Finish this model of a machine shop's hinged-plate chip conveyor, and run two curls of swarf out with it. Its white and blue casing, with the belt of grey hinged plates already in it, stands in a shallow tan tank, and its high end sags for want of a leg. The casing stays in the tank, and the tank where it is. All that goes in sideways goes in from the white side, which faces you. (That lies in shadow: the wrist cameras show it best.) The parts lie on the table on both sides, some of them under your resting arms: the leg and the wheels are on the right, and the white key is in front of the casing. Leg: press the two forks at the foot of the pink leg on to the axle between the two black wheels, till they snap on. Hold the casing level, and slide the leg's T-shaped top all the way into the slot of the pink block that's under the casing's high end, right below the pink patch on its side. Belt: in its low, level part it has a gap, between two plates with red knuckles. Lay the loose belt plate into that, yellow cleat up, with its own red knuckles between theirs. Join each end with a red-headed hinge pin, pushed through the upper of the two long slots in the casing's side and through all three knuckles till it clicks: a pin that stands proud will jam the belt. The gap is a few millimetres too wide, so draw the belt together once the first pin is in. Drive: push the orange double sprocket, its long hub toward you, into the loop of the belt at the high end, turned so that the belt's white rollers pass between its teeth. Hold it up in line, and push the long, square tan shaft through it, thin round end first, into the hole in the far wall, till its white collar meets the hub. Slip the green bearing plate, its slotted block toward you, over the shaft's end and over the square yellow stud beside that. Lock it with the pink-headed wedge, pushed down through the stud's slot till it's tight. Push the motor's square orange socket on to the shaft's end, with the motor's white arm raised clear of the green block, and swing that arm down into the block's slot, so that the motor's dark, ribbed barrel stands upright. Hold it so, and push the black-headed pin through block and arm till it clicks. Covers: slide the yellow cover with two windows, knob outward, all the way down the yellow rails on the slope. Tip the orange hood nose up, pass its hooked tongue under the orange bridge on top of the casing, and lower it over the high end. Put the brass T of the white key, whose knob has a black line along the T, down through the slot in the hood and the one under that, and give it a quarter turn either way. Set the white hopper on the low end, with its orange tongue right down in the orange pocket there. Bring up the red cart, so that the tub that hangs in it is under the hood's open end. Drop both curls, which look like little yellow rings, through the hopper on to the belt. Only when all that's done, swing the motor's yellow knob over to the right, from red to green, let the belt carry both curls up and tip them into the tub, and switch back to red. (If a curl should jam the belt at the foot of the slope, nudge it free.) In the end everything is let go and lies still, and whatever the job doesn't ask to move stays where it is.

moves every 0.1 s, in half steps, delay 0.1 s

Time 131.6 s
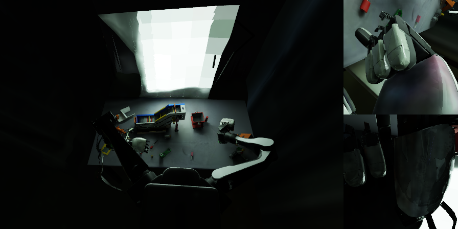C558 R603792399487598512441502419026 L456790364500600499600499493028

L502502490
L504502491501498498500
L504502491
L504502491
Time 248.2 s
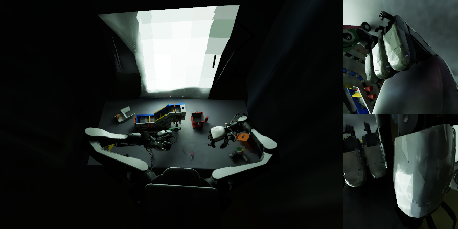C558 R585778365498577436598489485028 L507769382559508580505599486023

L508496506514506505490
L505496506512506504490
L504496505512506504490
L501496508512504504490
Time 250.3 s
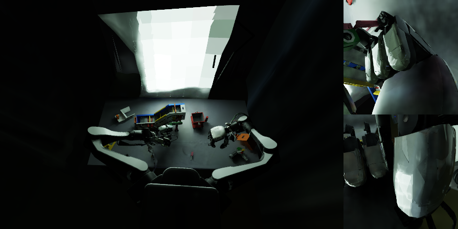C558 R585778365498576436598489485028 L508768392564500577501600499023

L501498508
L501500508
L501502506
L500500507
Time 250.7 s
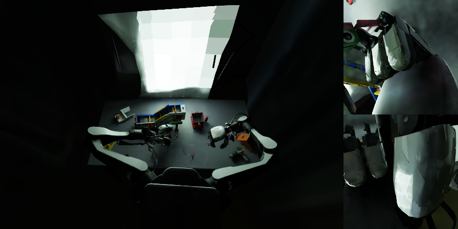C558 R585778365498576436598489485028 L508768392564500577500600499023

L499500509
L501500508
L500498507
L500498507
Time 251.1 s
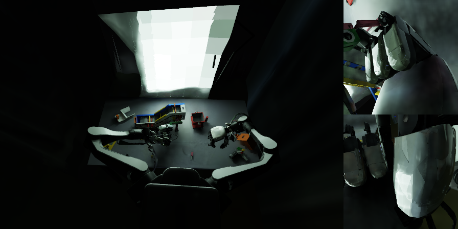C558 R585778365498576436598489485028 L508768393565501576500600499023

L500498507
L500498507
hold
hold
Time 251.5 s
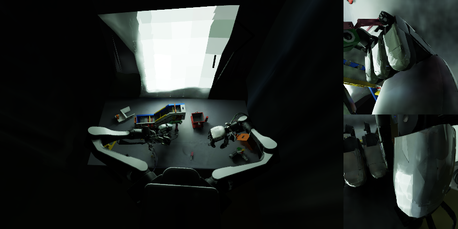C558 R585778365498576436598489485028 L508768394564501577501600499023

hold
L500500507
L499500512
L499500512
L499500512
L499498512
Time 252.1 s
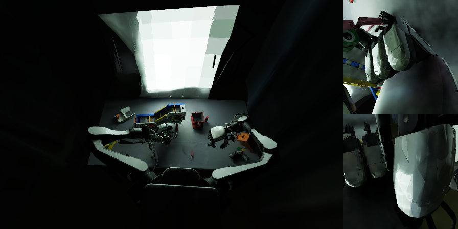C558 R585778365498576436598489485028 L508768396564501577501600499023

L499498512
L500500510
L499500512
L499500509
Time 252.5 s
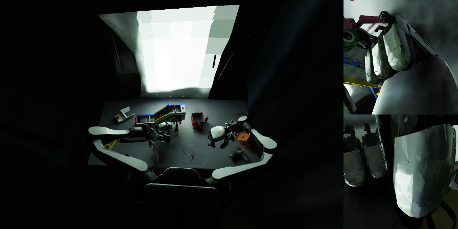C558 R585778365498576436598489485028 L508768397564501577500600499023

L501500506
L501498506
L499498504
L499500504
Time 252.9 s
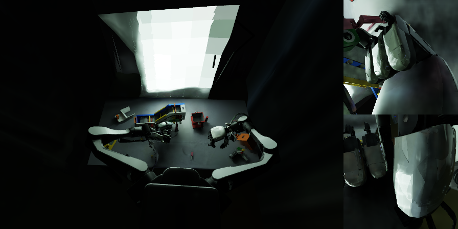C558 R585778365498576436598489485028 L508768397564501577500600498023

L499500504
L499500504
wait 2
R472512502497502500500 L500500503500500500527
R445524505 L500498500500500500527
R433530505498498503500 L500498500501500498518
R426528502497496505500 L500502493500502500512
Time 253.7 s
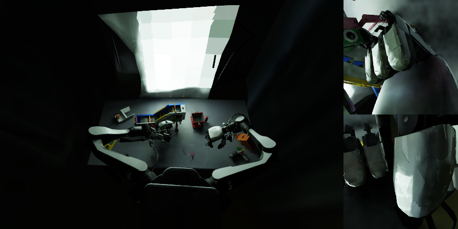C558 R578781365498576435598489484028 L508767399564499577502600500034

R423530502 L499504492499502502508
R426528505 L499504492498500503506
R426528502498498503500 L500504468498500503505
R424528501 L505504445499502502505
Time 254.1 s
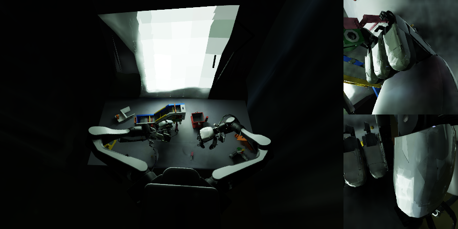C558 R565786367497575434598490484028 L508768398563500578501600500038

R427526500498500503500 L509502435
R425526499 L498506443503508507500
R422528499496500502500 L487512449504512515500
R425526499 L481514457503512517500
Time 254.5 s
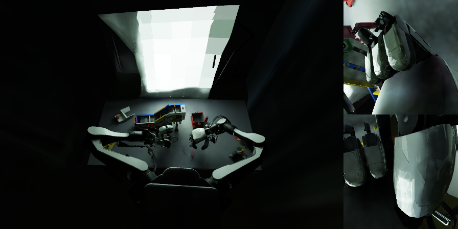C558 R553792367495574433598490483028 L508769387566501575497600501039

R452516498 L469520464506514523500
R480506498 L460524467508518530500
R496500499 L451528468509520533500
L450526470509520533500
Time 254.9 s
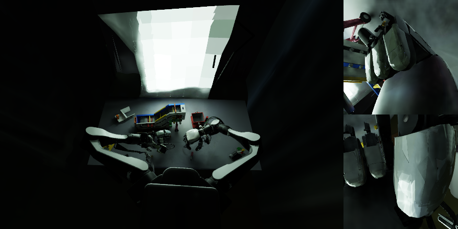C558 R546793366495573432598491484028 L501774381574510567480598507039

L449526472509520533500
L451524473506520533500
L449522475506522533500
L449522475507520532500
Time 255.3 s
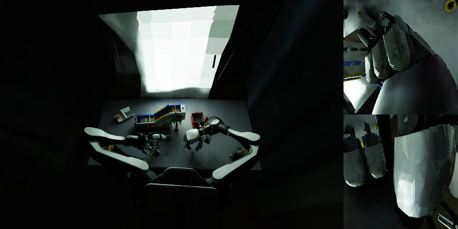C558 R546793367495573432598491484028 L491779376579524556460590517039

L448522476506520533500
L449520475506522533500
L450518477507520532500
L448518476506522533500
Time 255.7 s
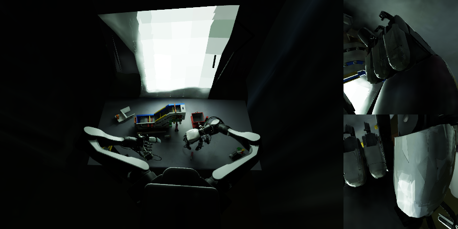C558 R546793367495573432598491484028 L481783372580539546445578529039

L448516476505522535500
L450516477504522532500
L450514477504522532496
L450514477503524534500
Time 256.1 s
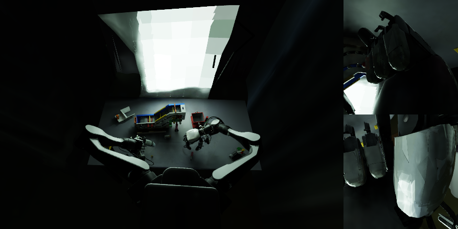C558 R546793367495573432598491484028 L471786368575556535434563541039

L449512479503522534500
L449510479504522532500
L449510479504524532500
L450510480503524534500
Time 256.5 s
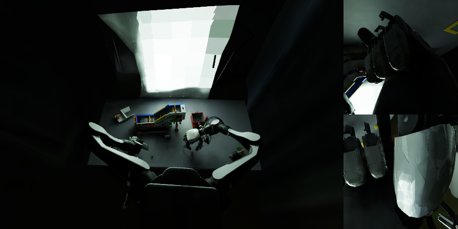C558 R546793367495573432598491484028 L461789364565571526429546554039

L449508482502522533500
L450508480503522531500
L450506480502524533500
L450506480502524533500
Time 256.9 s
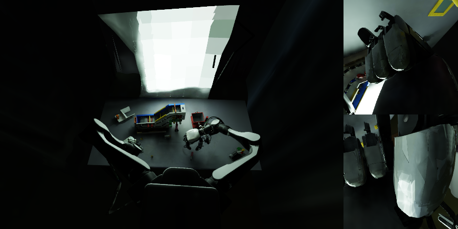C558 R546793367495573432598491484028 L450790361550585518430528566039

L451504483503524531500
L449504482500524532500
L453502484499522529500
L460502487501518523500
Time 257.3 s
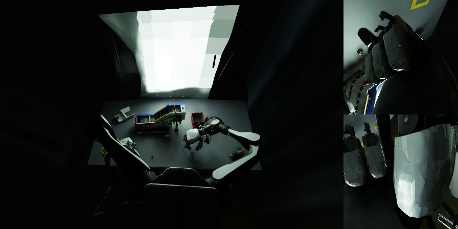C558 R546793367495573432598491484028 L440791358534593511438513577039

L468500490501514520500
L482500495501508513500
L485500497501506508500
L482500495500508510500
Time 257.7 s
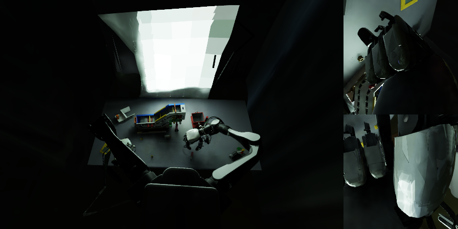C558 R546793367495573432598491484028 L436791357525596510443507582039

L482498495500508510500
L488498496501506508500
L488500496501506508500
L488500496500506507500
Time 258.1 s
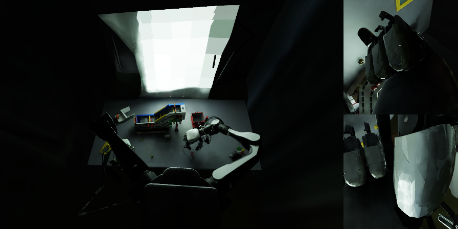C558 R546793367495573432598491484028 L433791356520598509446503584039

L488500496500504507500
L487498498500504507500
L492498497501504506500
L496498499
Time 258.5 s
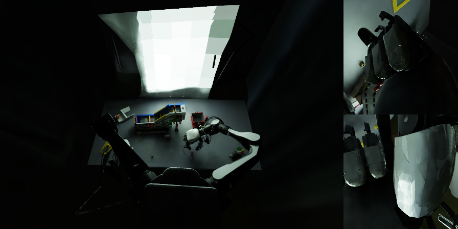C558 R546793367495573432598491484028 L431791355516598508448501586039

hold
hold
hold
R499518492
R499532484
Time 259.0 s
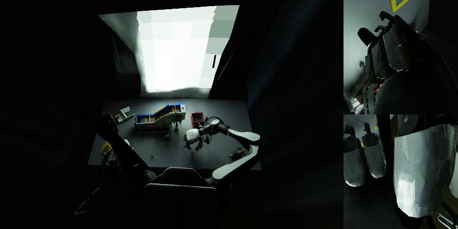C558 R546794367495574433598492483028 L431791356516598509449501586039

R500538478
R499532480
R497524483497498500500
R498520486
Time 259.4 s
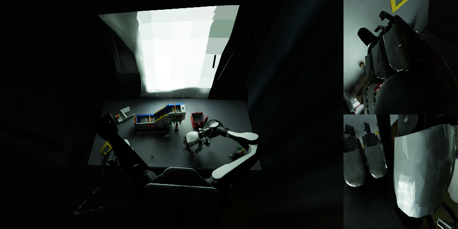C558 R546799364495574432598492484028 L431791356516598509449500586039

R498518489
R500518490
R499518492
R499516492
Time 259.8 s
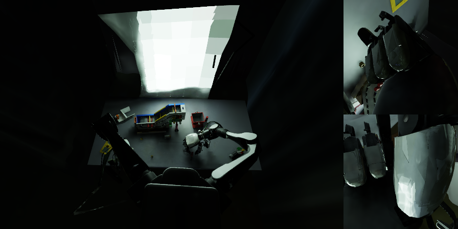C558 R546802362496573432599492485028 L431791356516598509449500586039

R500512493499500502479
R499512494500500500479
R499510494500498497478
R502508497500498497488
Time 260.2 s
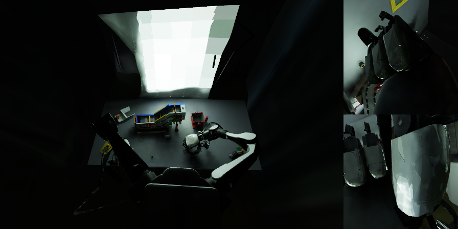C558 R545803362494573432598493484012 L431791356516598509449500586039

R504506498501498498493
R504506498501500498493
R504506498500500497493
R504506498
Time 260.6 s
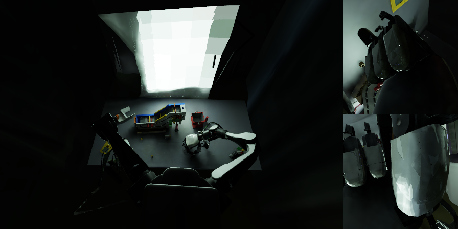C558 R545803362494573432599493484012 L431791356516598509449500586039

R504506498
R503506500
R503504500
R503504500
R503504500
R501504498
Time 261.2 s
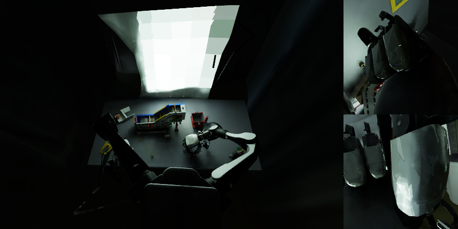C558 R545803362494572431598493484012 L431791356516598509449500586039

R501504498
R503504500
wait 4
R503470500
R503438500
R494428508516504509493
R475424519528512519493
R474442516532514517493
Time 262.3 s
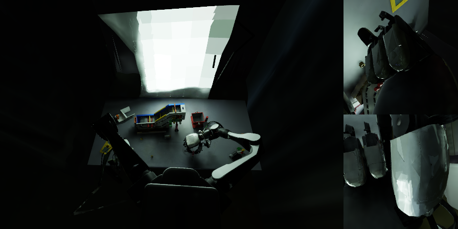C558 R545796363494580440598494483012 L431791356516598509449500586039

R475454512532514517493
R475462512531516515493
R474466509530514513493
R472464509531514512493
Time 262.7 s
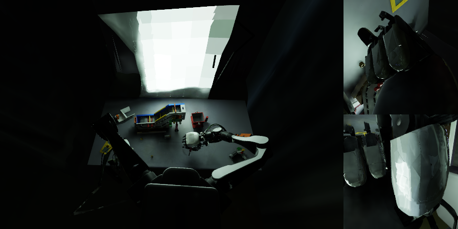C558 R541792367484592464597507476012 L431791356516598509449500586039

R469462510531512512493
R466458510529512511493
R465458512530512509493
R463452515531510507493
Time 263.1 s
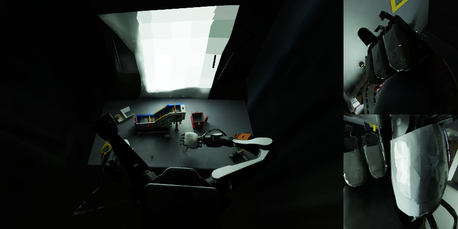C558 R536787371480597491595517473012 L431791356516598509449500586039

R460450516531510507493
R457440523533508506493
R454436524532506503493
R454426531533504501493
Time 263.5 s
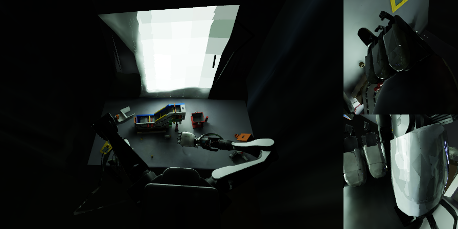C558 R531779377482597518594522475012 L431791356516598509449500586039

R453420533530500499493
R454414538529498496493
R457410543532496496493
R459410545532494493493
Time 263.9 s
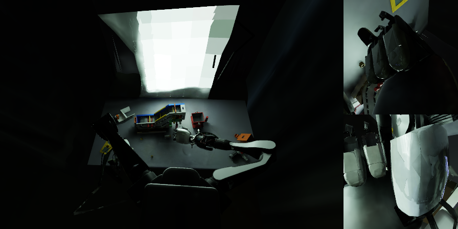C558 R525767384490592539597518482012 L431791356516598509449500586038

R461410541530494492493
R461414541530492492493
R460418540530490489493
R461436539524488487493
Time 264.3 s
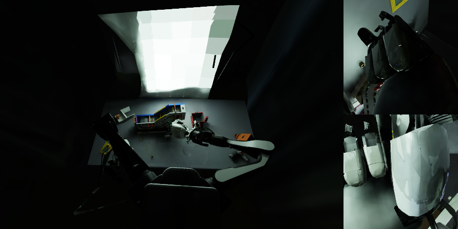C558 R520754392499580560599507491012 L431791356516598509449500586038

R461446541524488487493
R472468537517494493493
R478484524509494497493
R482494515503496500493
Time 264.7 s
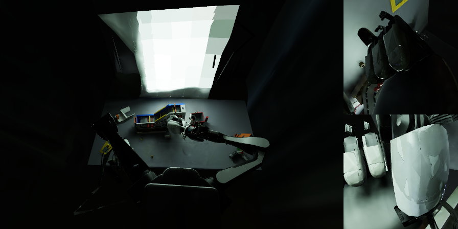C558 R515748399503570571600496499012 L431791356516598509449500586038

R488496514502498501493
R488496514502498501493
R491496513502498501493
R491496513502498501493
